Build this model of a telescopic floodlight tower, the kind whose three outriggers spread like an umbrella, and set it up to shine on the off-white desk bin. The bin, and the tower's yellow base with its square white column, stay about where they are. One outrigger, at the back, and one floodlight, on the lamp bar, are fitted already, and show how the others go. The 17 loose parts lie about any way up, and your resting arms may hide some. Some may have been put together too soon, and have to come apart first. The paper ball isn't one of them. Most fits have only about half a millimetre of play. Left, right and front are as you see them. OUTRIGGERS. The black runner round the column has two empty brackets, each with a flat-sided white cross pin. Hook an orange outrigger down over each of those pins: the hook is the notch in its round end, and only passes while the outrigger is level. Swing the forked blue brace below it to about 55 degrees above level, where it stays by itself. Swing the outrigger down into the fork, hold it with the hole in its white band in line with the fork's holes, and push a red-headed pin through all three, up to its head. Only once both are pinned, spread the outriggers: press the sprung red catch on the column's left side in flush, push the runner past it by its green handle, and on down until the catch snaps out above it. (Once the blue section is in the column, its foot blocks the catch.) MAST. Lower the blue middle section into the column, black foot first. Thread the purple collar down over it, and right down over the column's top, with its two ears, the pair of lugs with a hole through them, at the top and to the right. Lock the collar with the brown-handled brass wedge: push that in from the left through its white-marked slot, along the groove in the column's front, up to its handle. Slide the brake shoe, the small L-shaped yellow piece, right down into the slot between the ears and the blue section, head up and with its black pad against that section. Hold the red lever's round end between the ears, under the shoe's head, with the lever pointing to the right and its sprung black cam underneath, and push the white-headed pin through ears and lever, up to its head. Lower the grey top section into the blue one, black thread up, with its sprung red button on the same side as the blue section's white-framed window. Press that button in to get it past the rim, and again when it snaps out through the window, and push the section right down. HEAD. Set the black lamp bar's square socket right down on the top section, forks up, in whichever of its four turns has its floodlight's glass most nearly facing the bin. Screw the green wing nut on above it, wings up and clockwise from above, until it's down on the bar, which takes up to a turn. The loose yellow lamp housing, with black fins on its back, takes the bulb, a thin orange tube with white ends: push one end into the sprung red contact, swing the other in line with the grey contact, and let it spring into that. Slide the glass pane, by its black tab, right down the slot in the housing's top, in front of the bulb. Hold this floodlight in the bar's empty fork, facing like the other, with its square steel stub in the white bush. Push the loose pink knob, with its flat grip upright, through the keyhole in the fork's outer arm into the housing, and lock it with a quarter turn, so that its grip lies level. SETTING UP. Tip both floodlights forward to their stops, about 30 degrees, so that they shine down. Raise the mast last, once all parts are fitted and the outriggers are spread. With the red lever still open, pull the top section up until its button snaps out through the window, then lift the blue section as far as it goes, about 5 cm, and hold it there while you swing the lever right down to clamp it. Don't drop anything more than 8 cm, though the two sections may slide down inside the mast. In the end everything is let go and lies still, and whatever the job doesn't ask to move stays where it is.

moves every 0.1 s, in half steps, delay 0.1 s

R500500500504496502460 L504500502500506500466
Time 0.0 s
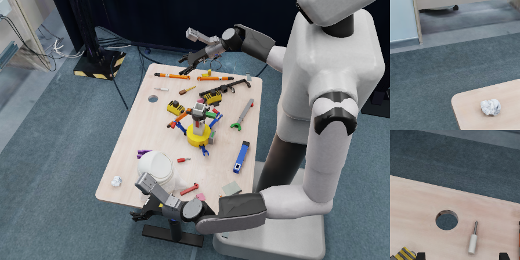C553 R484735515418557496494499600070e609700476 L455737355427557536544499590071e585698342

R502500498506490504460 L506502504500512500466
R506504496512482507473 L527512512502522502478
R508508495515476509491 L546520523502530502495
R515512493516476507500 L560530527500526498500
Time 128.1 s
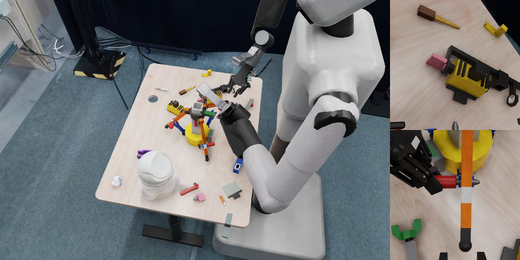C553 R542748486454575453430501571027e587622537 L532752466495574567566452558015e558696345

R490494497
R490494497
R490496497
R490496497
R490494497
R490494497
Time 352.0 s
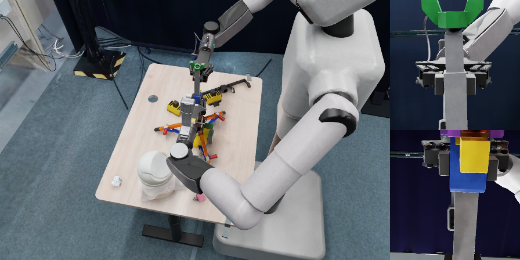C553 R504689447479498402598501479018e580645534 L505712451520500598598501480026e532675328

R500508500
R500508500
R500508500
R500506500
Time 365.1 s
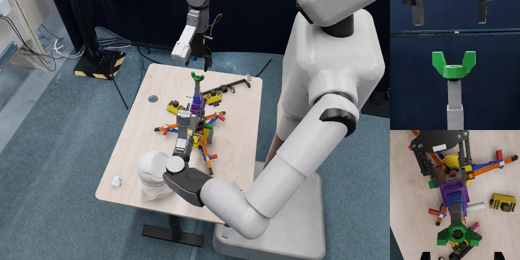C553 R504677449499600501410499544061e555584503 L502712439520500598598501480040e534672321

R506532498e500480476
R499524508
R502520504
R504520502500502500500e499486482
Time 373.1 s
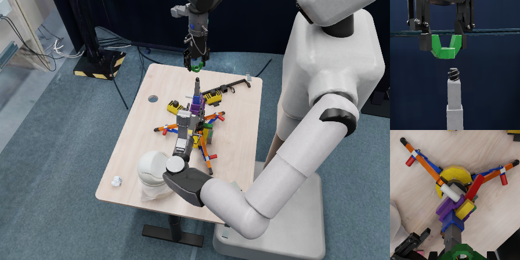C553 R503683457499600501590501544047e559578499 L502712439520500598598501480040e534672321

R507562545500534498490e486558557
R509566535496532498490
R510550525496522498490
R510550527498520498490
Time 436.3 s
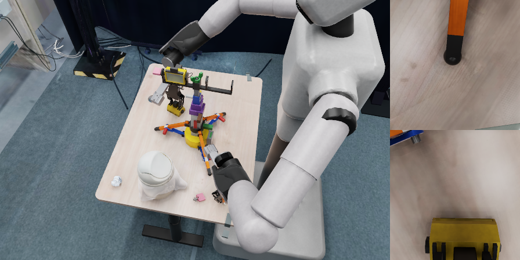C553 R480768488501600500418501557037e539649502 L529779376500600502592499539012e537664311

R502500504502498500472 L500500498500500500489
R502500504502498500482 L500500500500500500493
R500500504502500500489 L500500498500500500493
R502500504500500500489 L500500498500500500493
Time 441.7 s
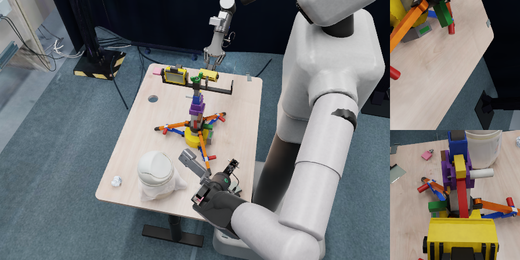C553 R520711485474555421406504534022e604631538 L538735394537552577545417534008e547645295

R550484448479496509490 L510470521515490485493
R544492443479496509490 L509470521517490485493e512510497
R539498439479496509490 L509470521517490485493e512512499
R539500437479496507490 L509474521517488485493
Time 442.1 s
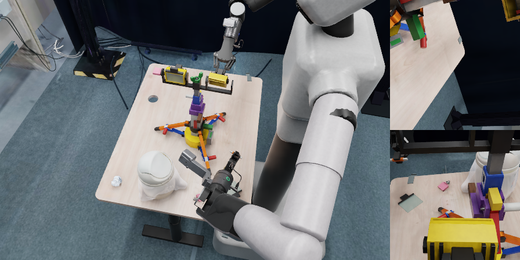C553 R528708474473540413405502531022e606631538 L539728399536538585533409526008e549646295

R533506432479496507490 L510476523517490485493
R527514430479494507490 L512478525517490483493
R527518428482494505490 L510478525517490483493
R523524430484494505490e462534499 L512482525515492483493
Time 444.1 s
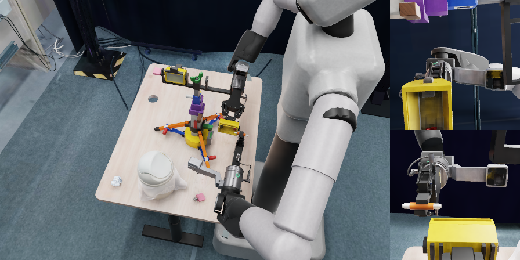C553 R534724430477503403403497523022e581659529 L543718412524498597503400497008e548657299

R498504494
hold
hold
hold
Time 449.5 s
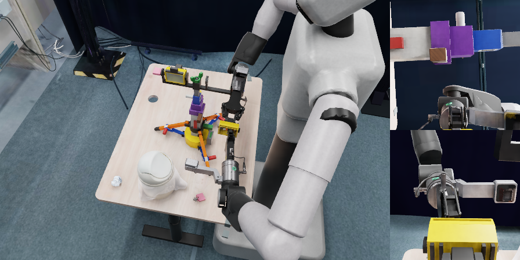C553 R534725429477502403403497523022e582661528 L534725423508500600503400499008e546665305

L500500502500510500493
L500500502500510500493
L500500502500510502493
L500500502500508502493
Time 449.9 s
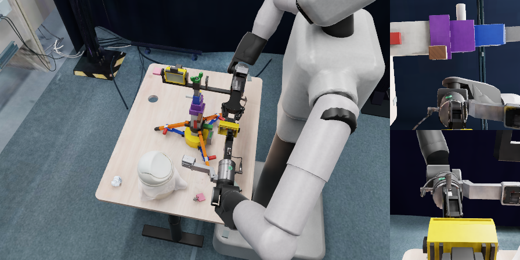C553 R534725429477502403403497523022e582661528 L534725423515500599503400499008e544665306

L500500502500508500493
L502500502500510500493
L500500502500506500493
hold
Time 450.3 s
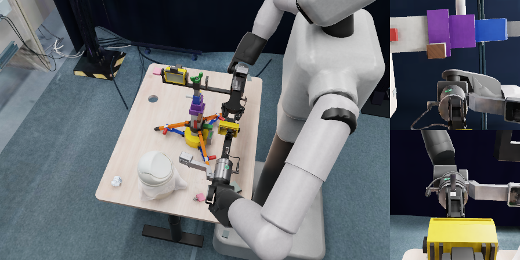C553 R534725429477502403403497523022e582661528 L534725423520500598503400499008e543665307

hold
hold
L498498500
L494498502
L490498503
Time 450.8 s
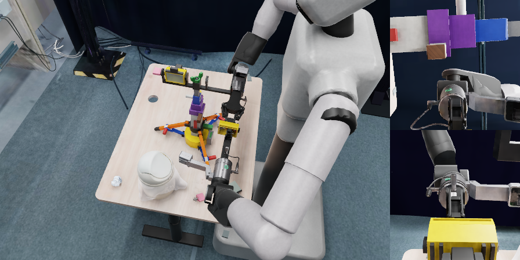C553 R534725429477502403403497523022e582661528 L534725423521500598503400499008e542665307

L488498503
L492500501
L496498500
L496498500
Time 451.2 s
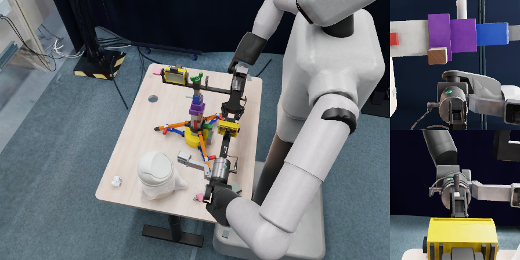C553 R534725429477502403403497523022e582661528 L533725424521500598503400499008e542665308

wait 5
L498500500500500500514
L498500500500500500506
hold
hold
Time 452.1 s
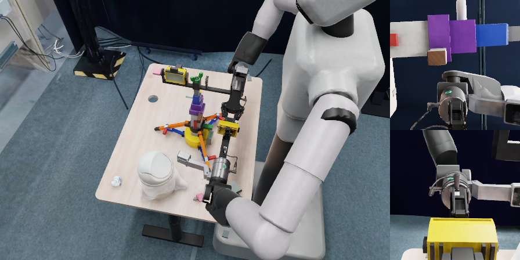C553 R534725429477502403403497523022e582661529 L533725424521500598503400499015e542665308

hold
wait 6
L497500482
L493500465
L508504450
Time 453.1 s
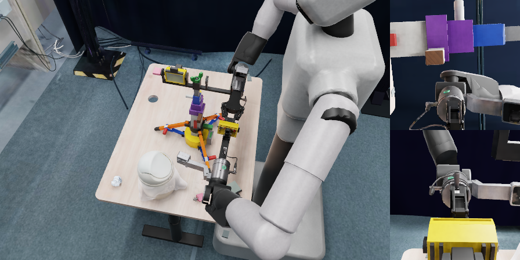C553 R534725429477502403403497523022e582661529 L532724421521499598503400498014e543664307

L526504450
L533504460
L532504472
L530502478
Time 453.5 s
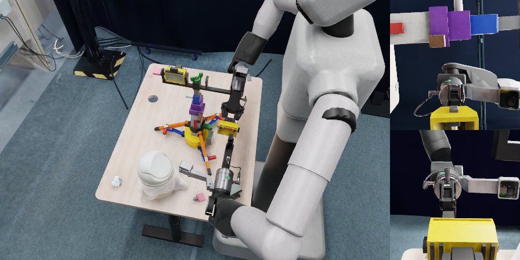C553 R534725429477502403403497523022e582661529 L536725413521500598503400499014e545661303

L527504482
L525502486
L521502490
L519502489
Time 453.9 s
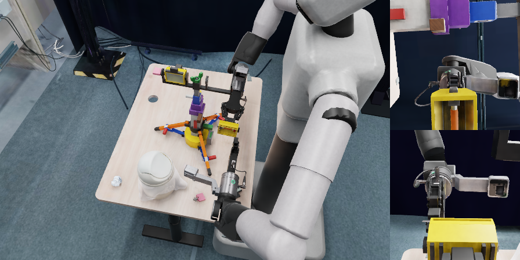C553 R534725429477502403403497523022e582661529 L540725410521500598503400499014e547659301

L519502489
L519502489
L519500491
L512500495
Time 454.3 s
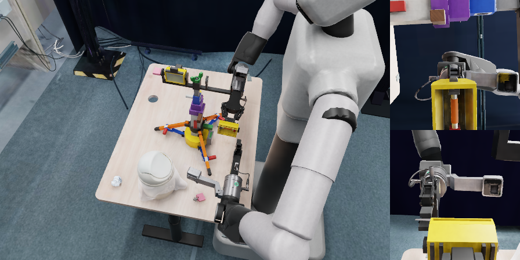C553 R534725429477502403403497523022e582661529 L542725408521500598503400499014e548659300

L508500499
L506500498
L506502498
L506502500
L506502500
L506502500
L506502500
L506502500
L504500500
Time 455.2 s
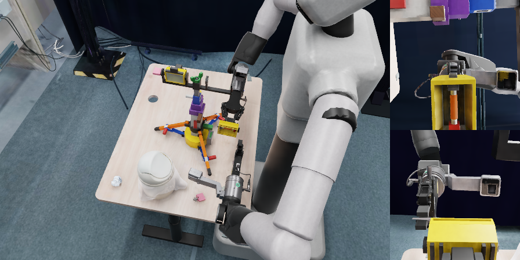C553 R534725429477502403403497523022e582661529 L543725407521500598503400499014e548658300

hold
hold
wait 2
R505500520 L502502498494502504529
R509500539 L502504498489504507529
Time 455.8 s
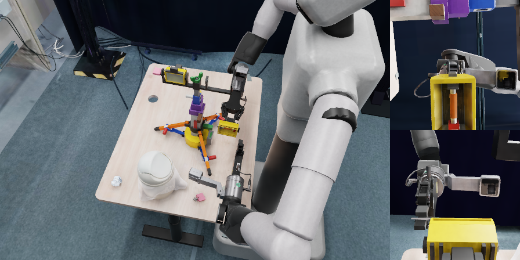C553 R535724429477502403403497523022e582661529 L543725408521500598503400500018e548658300

R510502561 L498502496487506509518
R513500571 L496504494483508511500
R511502567e533490510 L496502494485508511500
R503502536e530500504 L497506490483510515500
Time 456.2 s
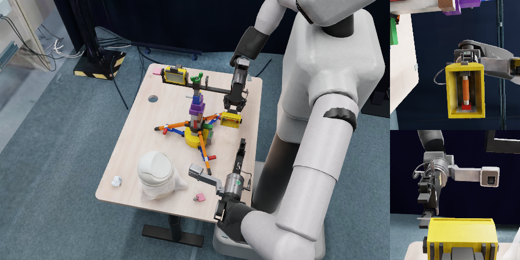C553 R538724442478502402402497522022e585658531 L544727406526514596510401511041e549653297

R497500512 L497514484477514518500
L496516478474514520500
L496518476474514520500
L500524470474514520500
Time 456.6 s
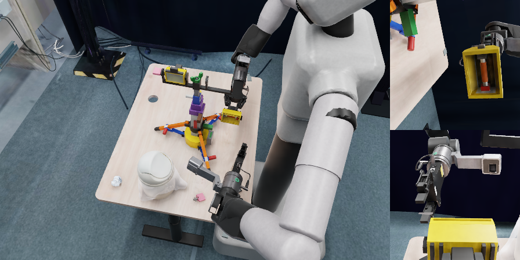C553 R538725443477502403403497523022e588658531 L545731402532532589523406526041e549649295

L498524468474512520500
Re514510497 L501528466474512520500
Re516510497 L501530464475514518500
L503532462473514518500
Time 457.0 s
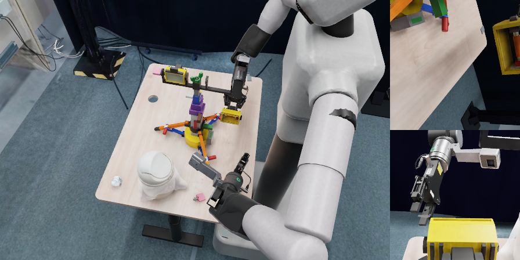C553 R537724443477502403403497523022e589658531 L546738395534554577539417540041e551645293

L503534460474514520500
L505534460475514518500
L505536458473514516500
L505534460475514518500
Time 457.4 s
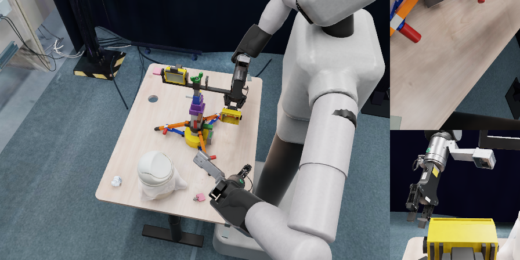C553 R538724443477502403403497523022e591659531 L547747385533575558556435552041e551643293

Re514510497 L505534462475514518500
Re516510497 L507534462475514516500
L509532465475514518500
L510530467475514518500e504518502
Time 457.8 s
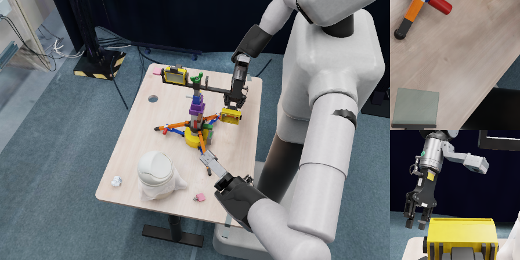C553 R538724443477502403403497523022e592660531 L547755376525589539570456556041e551644293

L514526475477514514500e502522504
L509516489485508507500
L507512490487508507500
L501514486483508511500
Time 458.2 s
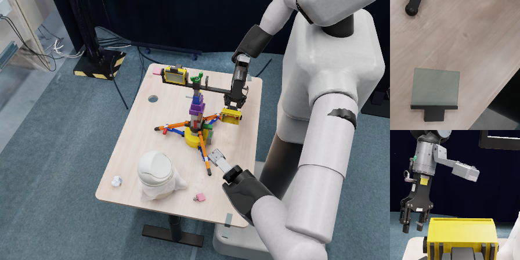C553 R538724443477502403403497523022e593660531 L549759372521595525576468556041e551647294

Re512510497 L507512488485508511500
Re514510495 L508506497492506505500
L506506494490508505500
L503508492485508509500
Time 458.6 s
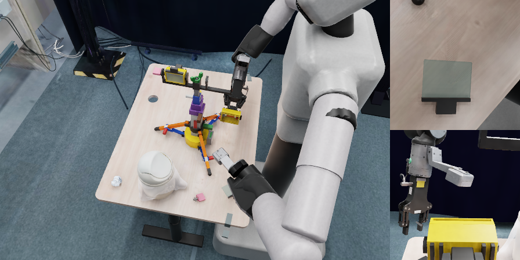C553 R538724444477502403403497523022e594661531 L548761369514598513582481555041e550650295

L507510492485510509500
L508506497492506505500
L506504498485508509500
L504506494477512514500
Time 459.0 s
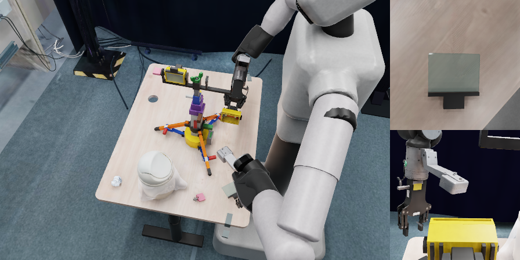C553 R538724444477502403403497523022e595661531 L548763367508600503585491552041e549654297

Re508508497 L510504507487510507500
Re508508497 L510502507
hold
hold
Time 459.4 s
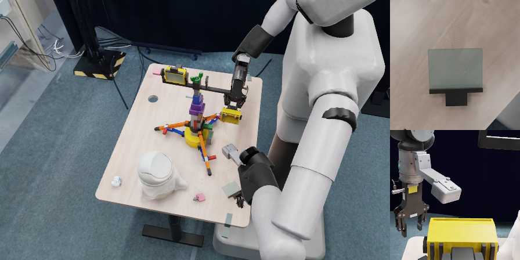C553 R538725444477502403403497523022e596661530 L549763367503600495587500548041e547659301

hold
hold
L493510514
L484518529
L475528542
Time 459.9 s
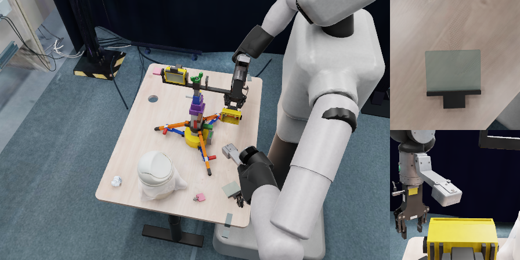C553 R538724444477502403403497523022e596661530 L549765369504600495588499548041e546661303

L471530544
L478518530
L480518523
L482522521e474508524
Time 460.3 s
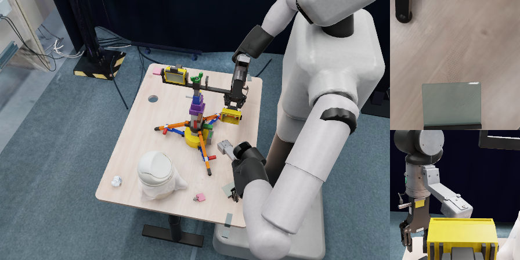C553 R538724444477502403403497523022e596661530 L545770376504600495588499548041e543667309

L484520521e472504524
L487516511
L492516505
L494516502
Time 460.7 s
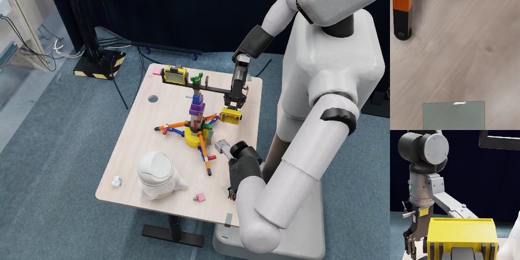C553 R538724444477502403403497523022e596661530 L544774378503600495588499548041e540669312

L496510502
L498510500
L500514502
L502516500e487498509
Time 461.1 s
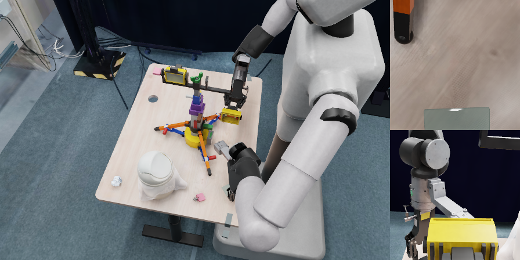C553 R538724444477502403403497523022e596661530 L543776378503600495588500548041e539669313

L502510500e485494507
L494504500500500502486
L494502502502500500486
L496502500502500500478
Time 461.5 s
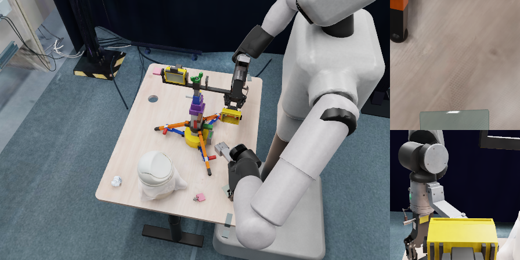C553 R538724444477502403403497523022e596661530 L544778379504600496588499548029e538669314

L494500500500498502485
L494500498500498502489
L496500500500500500489
L496500500500500500489
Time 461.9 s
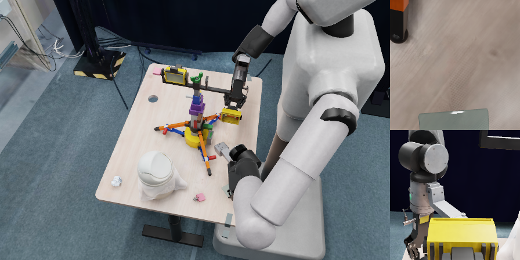C553 R538724444477502403403497523022e596662530 L544778378503600496588499548026e538669314

L496500500
L496500500
L496500500
L496500500
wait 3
R498502496498502498490 L496480498
R499504490498506494490 L498462498
R498512470499512486490 L479456486501508510490
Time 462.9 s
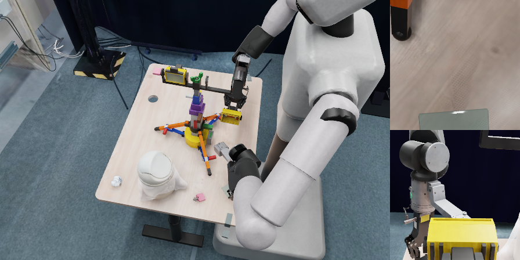C553 R537725443475502403403499525022e596662530 L543774378504600495587499548026e538667312

R502518450497516480490 L462460473501516518490
R504520440496518476490 L453474460499520520490
R507522438496518474490 L451484458498524522490
R507512462497510484490e517518489 L470490472499514514490
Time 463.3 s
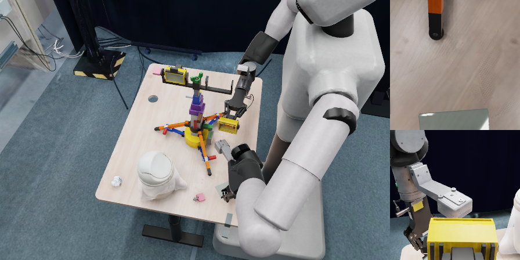C553 R536729432462506408409514538022e598664529 L532769371487599496593514535026e538661307

R509502485e514510495 L474488476499514514490
L456484475498524522490
L452482468496526524490
L454480475496526522490
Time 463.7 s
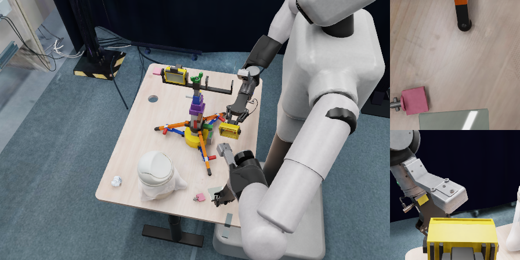C553 R537730430462506408409517538022e599666528 L523766365471596497594529521026e539655304

L455478483494526522490
L455476487494526524490
L458474493496526522490
L460474495496526522490
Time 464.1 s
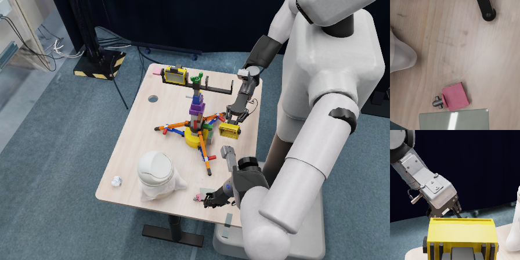C553 R537729430462506408409517538022e600666528 L513761363455589501589545501026e539651302

L460474503494526524490
L463474509494526524490
L465472515494528524490
L465472517494528524490
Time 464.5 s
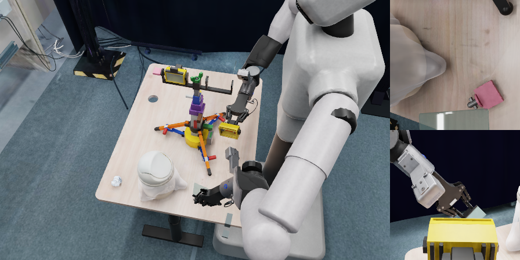C553 R537729430462506408409517539022e600666528 L504755364440580508578560482026e538648302

L466472524496528522490
L468472528496528522490
L471472534496528524490e504504498
L475472536496528524490e508508497
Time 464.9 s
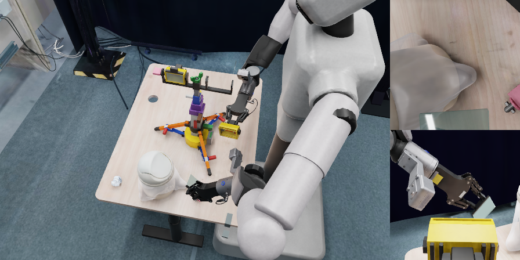C553 R537729430462506408409517539022e600666528 L496748371429568520559572465026e536646303

L484474533496524522490
L485472539496526522490
L486470549498528524490
L488468549498528524490e502510502
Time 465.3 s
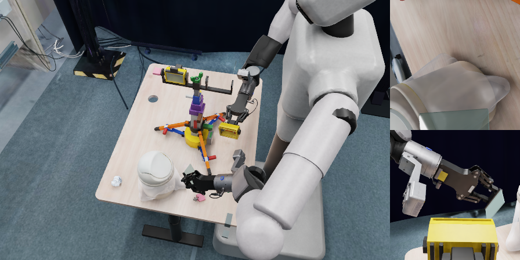C553 R537729430462506408409517539022e600666528 L493743378424557531542579455026e535647303

L494470552498528524490e508512497
L499474546500524522490
L502474552500526522490
L506470557498528522490
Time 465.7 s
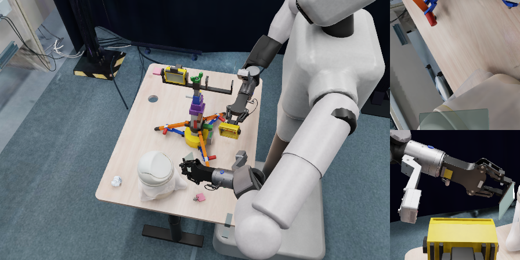C553 R537729430462506408409517539022e600666528 L491736390423542548514584448026e534649304

L508468559498530524490e502510502
L510468559500530524490e510514499
L513476547501524520490
L518474551500526522490
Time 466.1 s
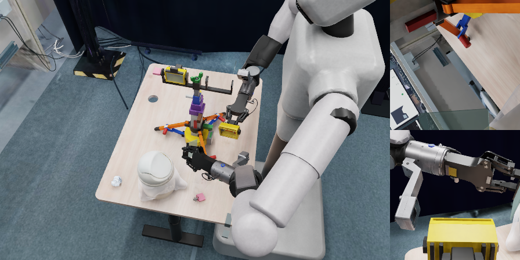C553 R537729430462506408409517539022e600666528 L493728402428529564487584447026e533650306

L522472556500528524490
L522470556500528524490e502514504
L526470554500528524490e510516499
L525476546500524522490
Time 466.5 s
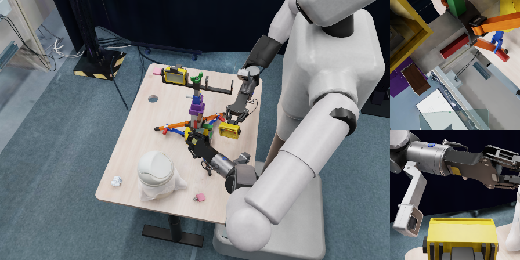C553 R537729430462506408409517539022e600666528 L497722414439516578461579453026e531652309

L529478546498526522490
L533476549498528524490
L531476542498526526490e500510504
L531478540500526526490e506512500
